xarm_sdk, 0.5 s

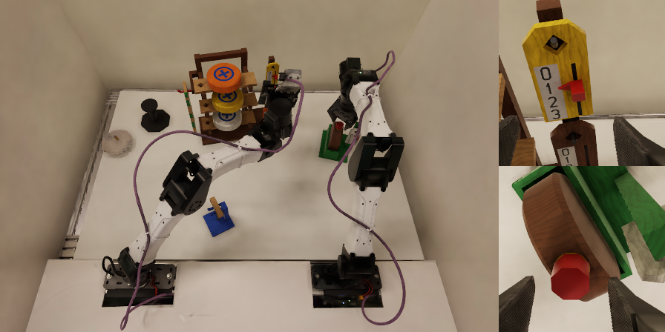R 493 -337 142, 29 -27 -92, -70 -71 -1, 45. L 524 -96 287, 99 4 13, 5 -99 -11, 60. Camera -166 -8 964, 50 -1 -86, 0 -100 1
right.set_servo_cartesian([493.0, -337.4, 142.4, -179.3, -23.6, -45.0])
right.set_gripper_position(459)
left.set_servo_cartesian([524.2, -95.8, 287.1, -41.9, -80.1, -135.6])
left.set_gripper_position(614)

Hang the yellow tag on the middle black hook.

right.set_servo_cartesian([492.8, -337.4, 142.4, -179.3, -23.6, -45.0])
right.set_gripper_position(458)
left.set_servo_cartesian([548.8, -92.5, 300.3, -15.3, -79.4, -159.9])
left.set_gripper_position(618)
